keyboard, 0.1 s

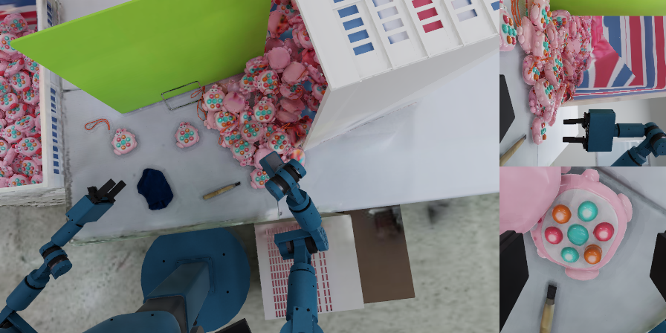R 74 1105 91, -16 99 1, 57 10 -82, 58. L -446 1036 58, 70 -1 71, -1 -100 -1, 71. Camera 1206, 0 99 11, 100 0 0

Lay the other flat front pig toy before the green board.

R> a12 f7 s9
